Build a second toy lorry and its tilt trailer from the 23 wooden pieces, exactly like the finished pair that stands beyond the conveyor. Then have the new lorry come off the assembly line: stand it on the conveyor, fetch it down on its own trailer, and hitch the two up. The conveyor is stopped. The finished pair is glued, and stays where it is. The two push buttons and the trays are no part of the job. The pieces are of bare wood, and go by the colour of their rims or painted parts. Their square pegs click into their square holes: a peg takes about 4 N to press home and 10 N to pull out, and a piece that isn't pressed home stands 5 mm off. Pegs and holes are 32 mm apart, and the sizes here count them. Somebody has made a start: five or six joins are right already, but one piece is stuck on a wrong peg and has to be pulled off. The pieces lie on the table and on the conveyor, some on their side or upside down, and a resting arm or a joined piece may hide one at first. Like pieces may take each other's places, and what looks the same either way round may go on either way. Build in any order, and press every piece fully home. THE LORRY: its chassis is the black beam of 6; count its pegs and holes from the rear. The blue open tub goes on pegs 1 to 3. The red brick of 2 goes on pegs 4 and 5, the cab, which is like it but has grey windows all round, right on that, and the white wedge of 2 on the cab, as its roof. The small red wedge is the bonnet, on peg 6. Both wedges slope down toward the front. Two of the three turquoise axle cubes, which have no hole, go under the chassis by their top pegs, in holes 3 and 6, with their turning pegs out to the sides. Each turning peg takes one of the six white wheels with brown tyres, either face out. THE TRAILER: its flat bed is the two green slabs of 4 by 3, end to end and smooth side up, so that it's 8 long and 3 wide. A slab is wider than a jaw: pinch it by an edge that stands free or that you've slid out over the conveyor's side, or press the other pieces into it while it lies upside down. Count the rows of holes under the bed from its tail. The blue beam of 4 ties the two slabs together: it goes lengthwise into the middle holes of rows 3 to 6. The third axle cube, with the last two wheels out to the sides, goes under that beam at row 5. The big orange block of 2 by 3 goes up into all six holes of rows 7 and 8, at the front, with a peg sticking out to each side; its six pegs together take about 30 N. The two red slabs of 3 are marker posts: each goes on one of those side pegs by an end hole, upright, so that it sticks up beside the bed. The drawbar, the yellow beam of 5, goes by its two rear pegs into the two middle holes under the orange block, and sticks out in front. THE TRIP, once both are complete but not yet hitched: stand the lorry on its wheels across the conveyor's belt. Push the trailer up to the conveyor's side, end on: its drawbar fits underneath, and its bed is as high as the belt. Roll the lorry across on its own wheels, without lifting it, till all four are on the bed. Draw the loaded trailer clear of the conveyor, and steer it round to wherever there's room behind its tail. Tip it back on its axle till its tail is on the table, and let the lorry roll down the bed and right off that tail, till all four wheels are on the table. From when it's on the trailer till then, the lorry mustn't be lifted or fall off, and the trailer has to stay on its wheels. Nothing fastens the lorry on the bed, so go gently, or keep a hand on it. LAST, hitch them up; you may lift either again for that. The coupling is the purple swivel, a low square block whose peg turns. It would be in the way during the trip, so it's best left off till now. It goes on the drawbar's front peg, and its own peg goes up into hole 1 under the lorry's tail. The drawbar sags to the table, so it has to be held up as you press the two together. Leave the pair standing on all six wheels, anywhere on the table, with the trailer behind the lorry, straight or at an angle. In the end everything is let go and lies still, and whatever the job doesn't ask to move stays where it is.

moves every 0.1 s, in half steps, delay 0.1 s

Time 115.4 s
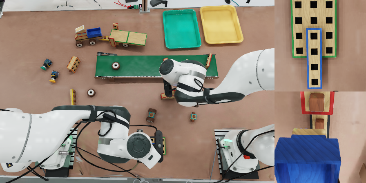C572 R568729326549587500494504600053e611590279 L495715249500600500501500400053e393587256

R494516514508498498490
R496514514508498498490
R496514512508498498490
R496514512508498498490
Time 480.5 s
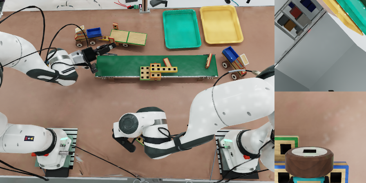C572 R490729272504600501424502565032e589599274 L461694383592499540472570565043e377594295

R465458608500590506490 L502502514
R469458608500590504490 L502502514
R473458610500590504490 L502502512
R475460610498590504490 L502506510
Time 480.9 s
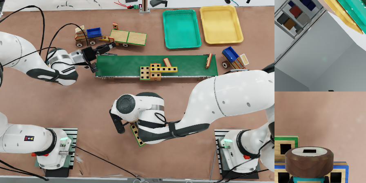C572 R488725288503600502461500592032e589600276 L461693384591499541472571565043e377594295

R477462610498588504490 L502508506
R481464610498588504490 L502508504
R480466612498588504490 L504508502
R482468612498588504490 L504506500
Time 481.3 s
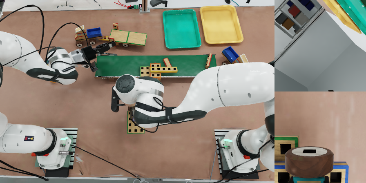C572 R488721304503600501505499600032e590600279 L461693385591500541471571564043e377594295

R484468612498588504490 L504504500
R488470612498586504490 L504504500
R492468612498586504490 L502504502
R496468612498586504490
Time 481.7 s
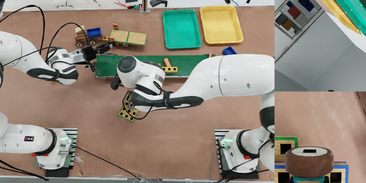C572 R490717319503600501548498588032e590601281 L462693385591500541471571564043e378594295

R498466612498586504490
R502466612500586504490
R504466612500586504490
R509468610500584504490
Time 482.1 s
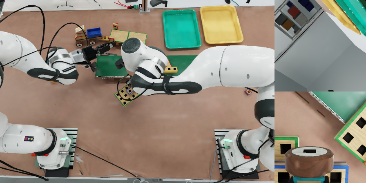C572 R493714335504600500581497558032e590603285 L462694385591500541471571564043e378594295

R513468610498584504490
R513468602498576504490
R511470596498570504490
R503474574500554504490
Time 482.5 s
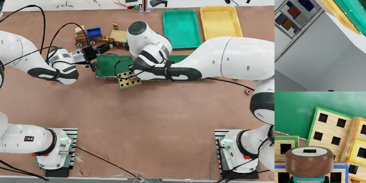C572 R499711349504600499598497520032e590604288 L462694385591500541471571564043e378594295

R495478556500540504490
R486482534500524504490
R482484522500514504490
R480486518500508504490
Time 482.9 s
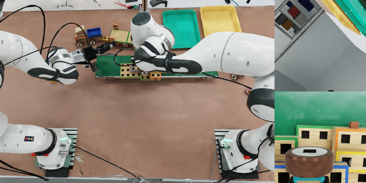C572 R501709356504600498600496501032e590605289 L462694385591500541471571564043e378594295

R482486516500504504490
R482486516
R482486516
R484488516
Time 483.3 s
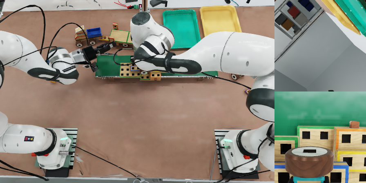C572 R500709356503600498600497500032e590605290 L462694385591500541471571564043e378594295

R490492512
R494498508
hold
hold
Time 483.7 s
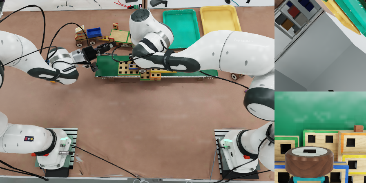C572 R498708358502600498600498499032e589606290 L462694385591500541471571564043e378594295

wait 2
R502498498
R502498498
R502498498
R502498498
R502498498
R502498498
R502500498
R500504498
R500510498
R498516498
R498524500
R496530500
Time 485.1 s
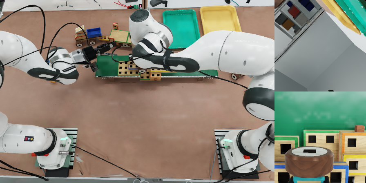C572 R498708358502600498600498499032e589606290 L462694385591500541471571564043e378594295

R496530502
R496528502
R496522504
R496518504
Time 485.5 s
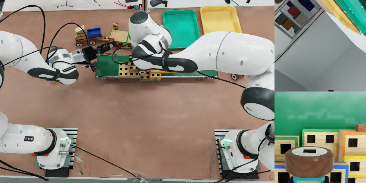C572 R498711358503600497600497499032e588607291 L462694385591500541471571564043e378594295

R496514504
R496512502
R496510502
R496510502
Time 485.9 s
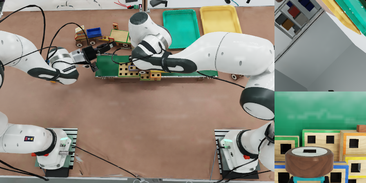C572 R498712358503600497600497499032e588607291 L462694385591500541471571564043e378594295

R498510502
R500508502
R500504502
hold
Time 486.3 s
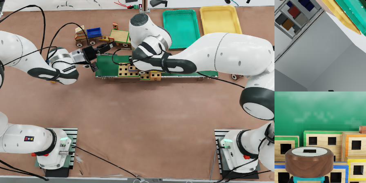C572 R498713358502600498600498499032e588608291 L462694385591500541471571564043e378594295

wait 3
R500500500
R500502500
R500504500
R500508500
R500512500
R500520500
R500524500
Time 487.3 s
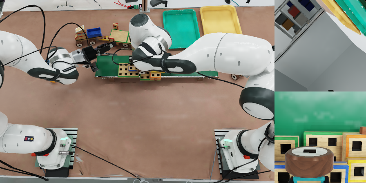C572 R498714358502600498600498499032e588608291 L462694385591500541471571564043e378594295

R500528500
R500530500
R500530500
R500530500
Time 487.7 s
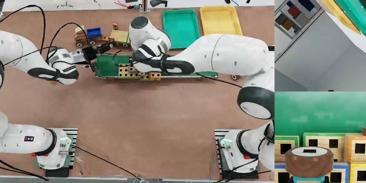C572 R498717358502600498600498499032e587609292 L462694385591500541471571564043e378594295

R502526498
R502522498
R504516498
R504510500
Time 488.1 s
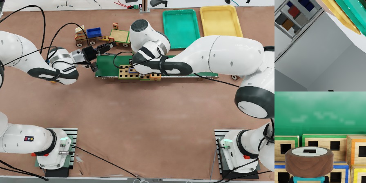C572 R498721358502600498600498499032e586610293 L462694385591500541471571564043e378594295

R504506500
R504504500
R504504498
R504504498
R504502498
R504502498
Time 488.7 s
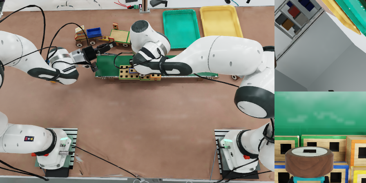C572 R498722358502600498600498499032e586610293 L462694385591500541471571564043e378594295

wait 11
R502502500
R502508500
R502514500
R502516500
